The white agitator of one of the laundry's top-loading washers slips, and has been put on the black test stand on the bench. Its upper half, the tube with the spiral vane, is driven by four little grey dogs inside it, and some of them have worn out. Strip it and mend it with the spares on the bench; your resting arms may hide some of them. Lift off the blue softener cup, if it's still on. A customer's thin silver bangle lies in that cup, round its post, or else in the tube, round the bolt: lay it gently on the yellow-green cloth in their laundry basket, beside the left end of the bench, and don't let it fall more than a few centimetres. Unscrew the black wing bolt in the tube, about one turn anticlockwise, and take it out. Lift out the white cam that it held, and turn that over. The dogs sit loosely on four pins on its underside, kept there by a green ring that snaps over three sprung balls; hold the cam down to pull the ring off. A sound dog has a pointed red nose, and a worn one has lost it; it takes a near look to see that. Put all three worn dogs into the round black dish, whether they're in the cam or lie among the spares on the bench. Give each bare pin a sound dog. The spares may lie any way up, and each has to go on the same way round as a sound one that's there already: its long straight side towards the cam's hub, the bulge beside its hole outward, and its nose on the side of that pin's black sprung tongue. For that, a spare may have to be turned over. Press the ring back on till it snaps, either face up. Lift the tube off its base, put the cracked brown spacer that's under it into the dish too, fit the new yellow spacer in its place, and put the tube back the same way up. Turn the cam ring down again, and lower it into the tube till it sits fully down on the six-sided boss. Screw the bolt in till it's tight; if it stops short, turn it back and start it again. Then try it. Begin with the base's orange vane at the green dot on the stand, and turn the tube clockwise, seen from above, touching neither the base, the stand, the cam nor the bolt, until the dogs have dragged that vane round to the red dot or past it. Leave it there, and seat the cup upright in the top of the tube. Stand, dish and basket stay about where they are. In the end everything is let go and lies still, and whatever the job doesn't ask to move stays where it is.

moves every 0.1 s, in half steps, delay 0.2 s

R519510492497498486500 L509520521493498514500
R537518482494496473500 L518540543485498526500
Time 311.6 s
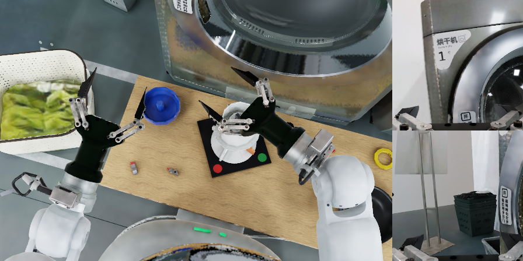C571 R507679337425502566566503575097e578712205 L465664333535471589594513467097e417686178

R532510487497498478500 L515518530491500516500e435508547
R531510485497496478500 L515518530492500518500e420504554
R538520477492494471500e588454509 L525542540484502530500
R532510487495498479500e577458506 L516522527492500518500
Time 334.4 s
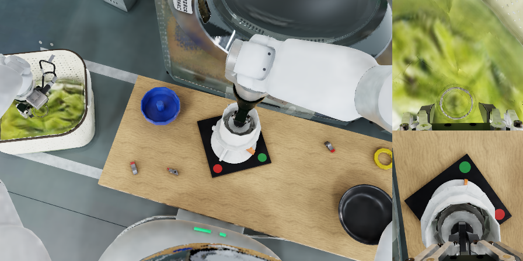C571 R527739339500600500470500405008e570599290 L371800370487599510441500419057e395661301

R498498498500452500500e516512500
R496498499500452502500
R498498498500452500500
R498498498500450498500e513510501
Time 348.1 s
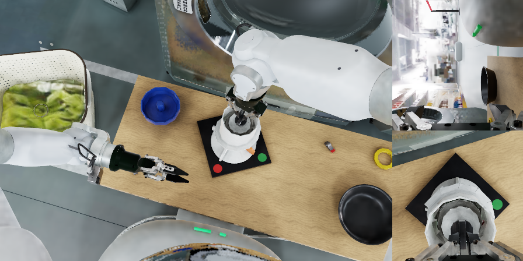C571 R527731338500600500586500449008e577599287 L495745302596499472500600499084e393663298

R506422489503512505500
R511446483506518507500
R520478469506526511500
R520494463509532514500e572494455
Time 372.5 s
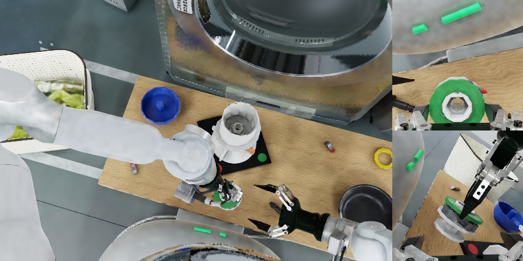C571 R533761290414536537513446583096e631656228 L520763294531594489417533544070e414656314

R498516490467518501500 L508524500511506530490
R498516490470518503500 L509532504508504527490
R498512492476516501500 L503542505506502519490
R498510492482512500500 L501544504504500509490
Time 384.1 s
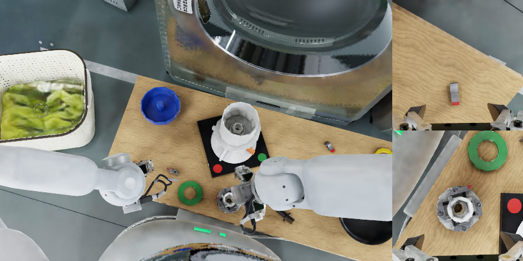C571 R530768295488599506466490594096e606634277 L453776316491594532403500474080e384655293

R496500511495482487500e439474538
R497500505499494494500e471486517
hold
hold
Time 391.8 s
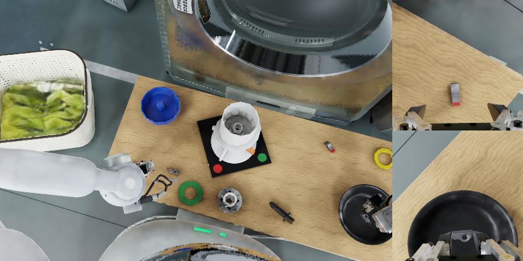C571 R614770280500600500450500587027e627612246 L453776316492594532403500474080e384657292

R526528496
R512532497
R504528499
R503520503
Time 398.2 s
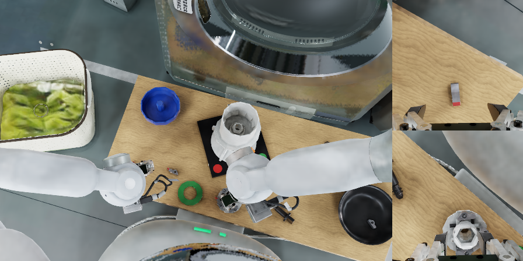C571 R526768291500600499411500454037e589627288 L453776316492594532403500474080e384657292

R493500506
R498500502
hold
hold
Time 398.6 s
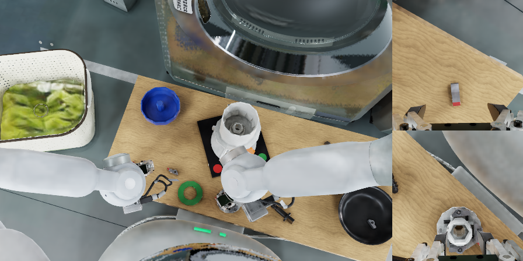C571 R523768292500600499412499452037e590631287 L453776316492594532403500474080e384657292

R506514489
R512526479
R515528474
R512518481e523534485
R506516490e525538482
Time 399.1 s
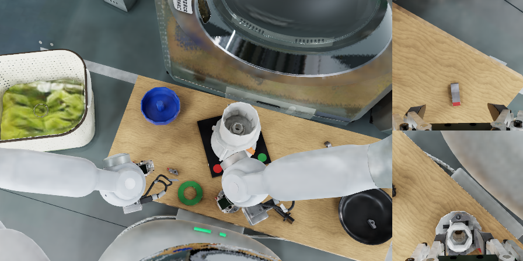C571 R524771290500600500413500451037e591634287 L453776316492594532403500474080e384657292

R501516494
R502516500
R504512501
R502512502e510524490
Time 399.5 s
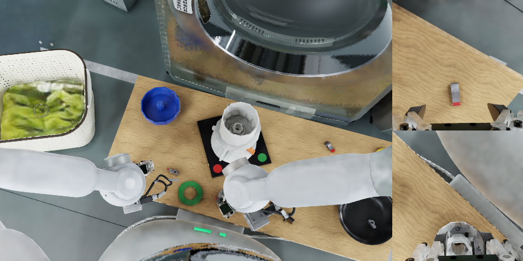C571 R525774288500600499413499451037e594639285 L453776316492594532403500474080e384657292

R502514500e512528487
R502514500
R503512503
R502508502
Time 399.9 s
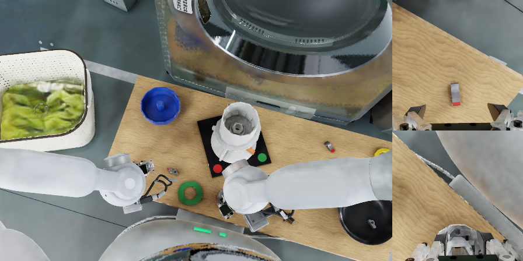C571 R525777287500600499413499451037e595643284 L453776316492594532403500474080e384657292

hold
hold
hold
R500500500500498500495
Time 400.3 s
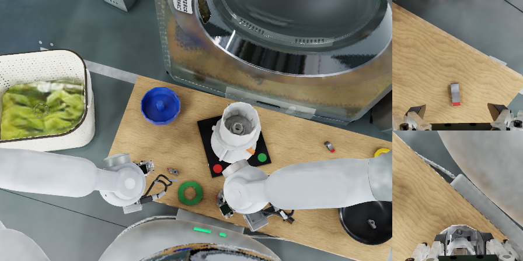C571 R525778288500600500412500452037e595644284 L453776316492594532403500474080e384657292

R500500500500498500495
R502500500500498500494
R502500500500500500494
R502500500500500500494
R500500500500500500494
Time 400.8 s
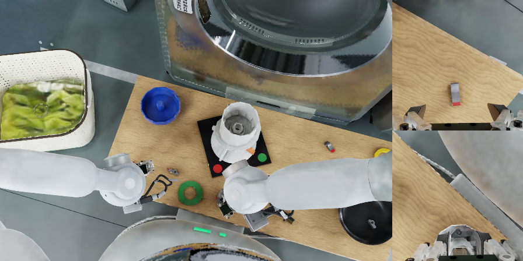C571 R525778288500600500413499451032e595644284 L453776316492594532403500474080e384657292

R500500500500500500494
R500500500500500500494
R500500500500500500495
R500500500500500500495
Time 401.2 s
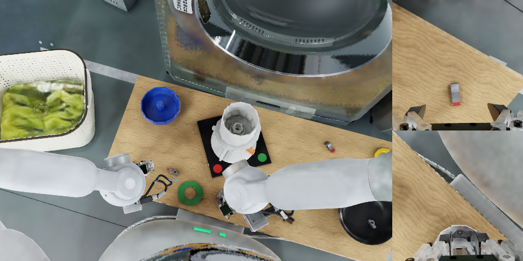C571 R525778288500600499413499451027e595644284 L453776316492594532403500474080e384657292

R500500500500500500507
hold
hold
hold
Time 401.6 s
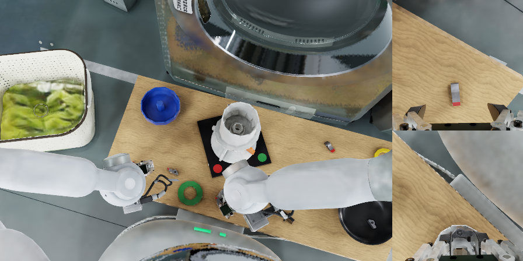C571 R525778288500600499413499451027e595643284 L453776316492594532403500474080e384657292

R500480500
R500462500
R510448500500502500500
R522446497500506500500
R546460496502512500500e555476463
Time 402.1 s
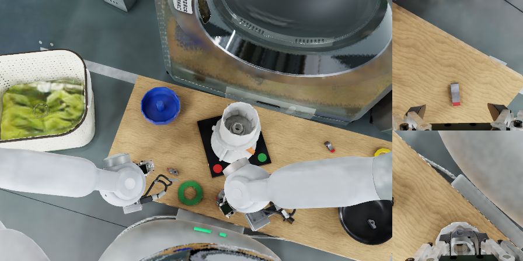C571 R526774288500600499413500451027e597641283 L453776316492594532403500474080e384657292

R564476492500516500500e567482450
R557488490500514500500
R558494491500514500500
R565500488500518500500
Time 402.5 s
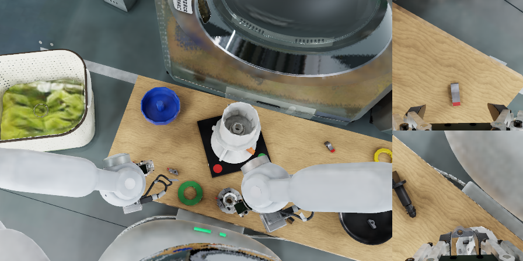C571 R535767287500600500409500458027e606636277 L453776316492594532403500474080e384657292

R577502489500520500500
R549502491500512500500
R549502491500514500500
R559502491500516502500
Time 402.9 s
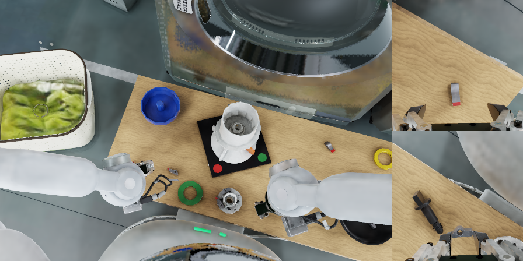C571 R547767285500600500405500468027e615633268 L453776316492594532403500474080e384657292

R576502490500520500500
R549500491500514500500
R547502492500512500500e530500452
R559502491498516500500
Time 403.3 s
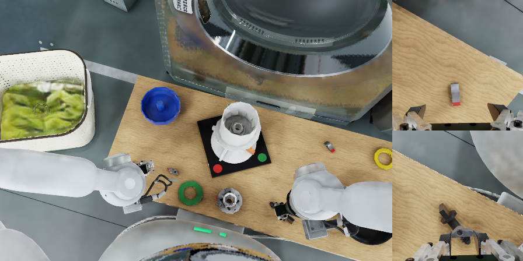C571 R559767284500600500402500479027e622631259 L453776316492594532403500474080e384657292

R573504488498520500500
R550502495500512500500
R552502493500512500500
R562502493500516500500
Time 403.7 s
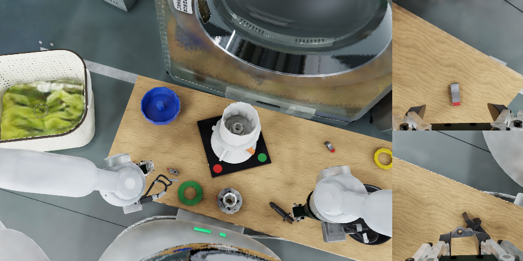C571 R570768282500600499401500488027e628630249 L453776316492594532403500474080e384657292

R580504491500520500500
R552502495502514500500
R552502495502514498500
R562502493500516500500
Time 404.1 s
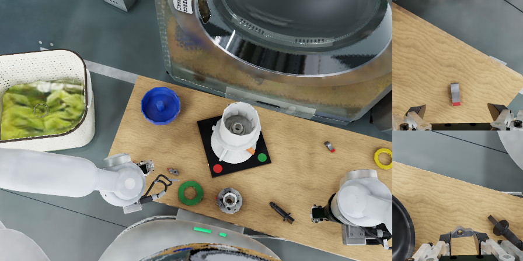C571 R581768280499600499400499498027e632629239 L453776316492594532403500474080e384657292

R577504489500520500500
R554502494500514500500
R552502493500514500500
R562502495500516500500
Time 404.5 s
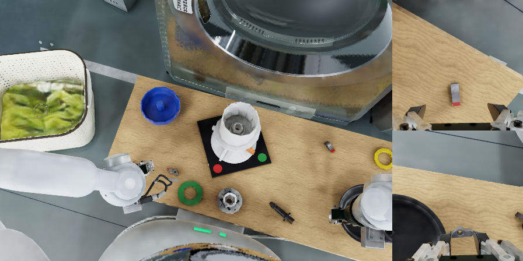C571 R593769279500600500400500509027e634628231 L453776316492594532403500474080e384657292

R580504491500520498500
R550504495500512498500
R546516494500510500500
R546526494500512500500
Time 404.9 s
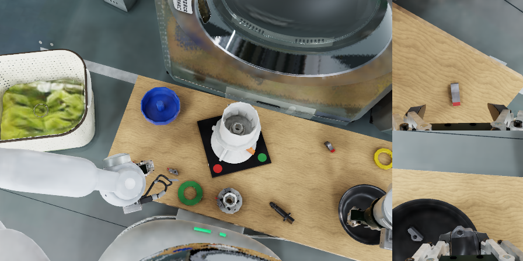C571 R604769277500600499402500519027e636627224 L453776316492594532403500474080e384657292

R551528489500512498500
R527532494500508500500
R516532497e495504526
R508530498e494504530
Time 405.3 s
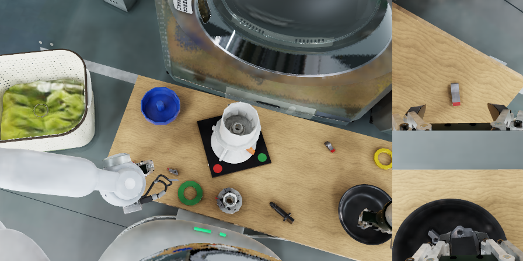C571 R612774276500600500403500525027e636628223 L453776316492594532403500474080e384657292

R506524501
R504520501
R502516500
R502516500
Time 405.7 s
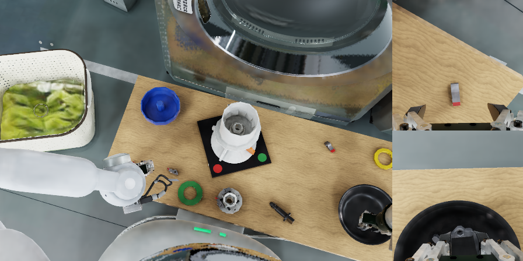C571 R614779276499600499404500527027e635630227 L453776316492594532403500474080e384657292

R502516502
R502516502
R503510503502502500500
R500504502
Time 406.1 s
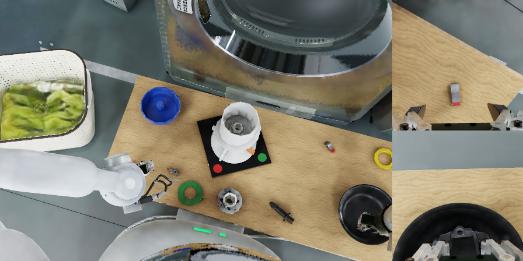C571 R614782276500600499404500527027e635631229 L453776316492594532403500474080e384657292

hold
hold
hold
R500500502500500500514
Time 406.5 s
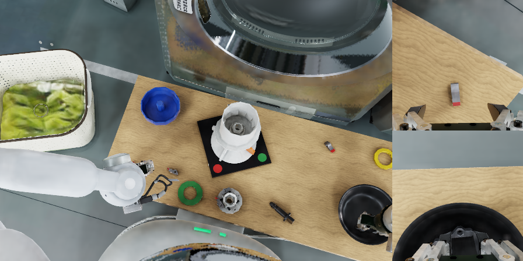C571 R615783276500600500404500527027e635632230 L453776316492594532403500474080e384657292

R500500502500500500511
R500500500500500500507
hold
hold
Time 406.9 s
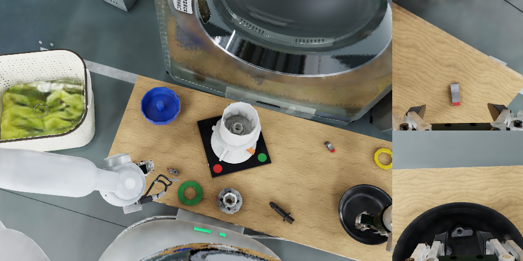C571 R615783276500600500404500527037e635631229 L453776316492594532403500474080e384657292

hold
R500476500
R500450500
R491452504
R482468502500496500500
R460472505498490500500
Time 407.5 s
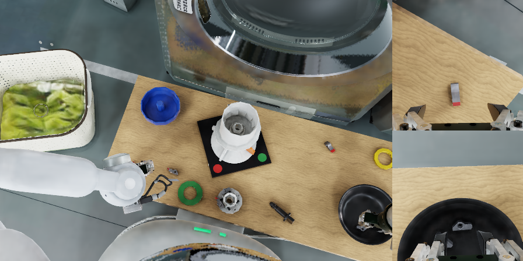C571 R615777277500600500404500527037e635629226 L453776316492594532403500474080e384657292

R443466512500486502500
R452476513500488502500
R448488515500488500500
R436494516500484500500
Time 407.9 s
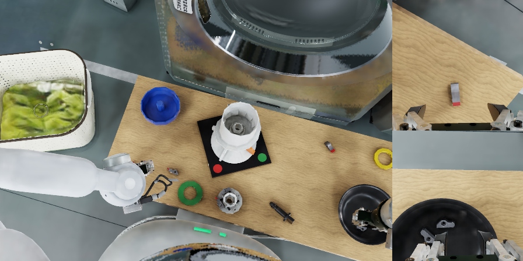C571 R608771278500600500402500522037e635627226 L453776316492594532403500474080e384657292

R423494521500482502500
R424496519500482500500
R425498521500482500500
R422498519500480502500
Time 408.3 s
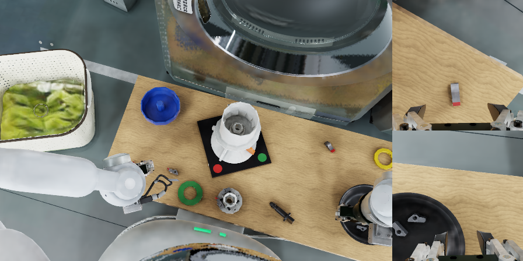C571 R596770281500600500401500512037e634627233 L453776316492594532403500474080e384657292

R425496521500480500500
R424496519500482500500
R422496519500482502500
R424498519500482500500
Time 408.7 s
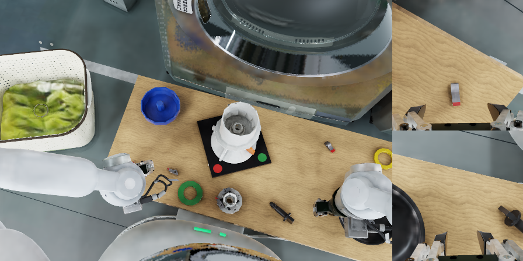C571 R582770285500600499400500500037e630628245 L453776316492594532403500474080e384657292

R423498521500482500500
R420496520500480502500
R424496519502480500500
R424498519500482500500
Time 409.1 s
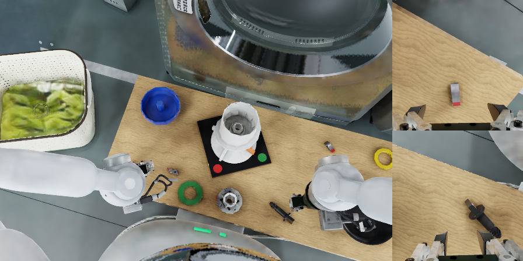C571 R567769288500600499401500488037e623630257 L453776316492594532403500474080e384657292

R422498517500482502500
R427498522502482500500
R427498520500482500500
R425496521500480500500
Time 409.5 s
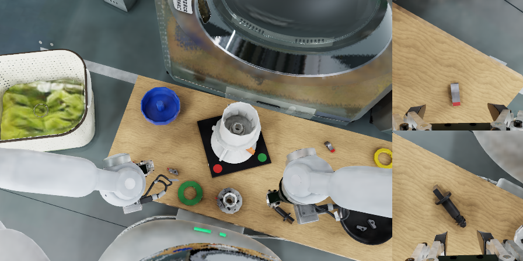C571 R553769292500600500403500477037e615633267 L453776316492594532403500474080e384657292

R427496522500482500500
R427498520500482500500e448516542
R432498519502484500500
R454498512502488500500
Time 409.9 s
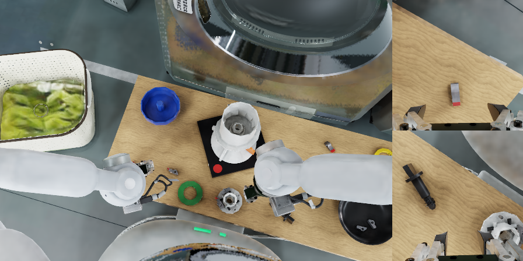C571 R538769296500600499406500465037e606635277 L453776316492594532403500474080e384657292

R463498510500490500500
R467500509500492500500
R465500510500492500500
R471500508500492500500
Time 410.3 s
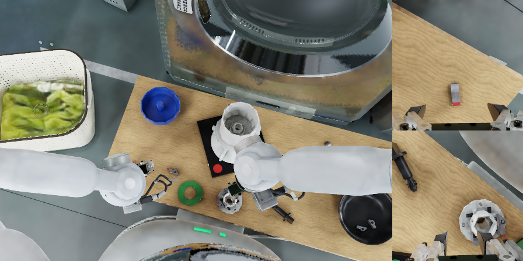C571 R529768298500600500409500458037e599637282 L453776316492594532403500474080e384657292

R477498509500494500500
R480498504
R482500504500496500500
R484500503
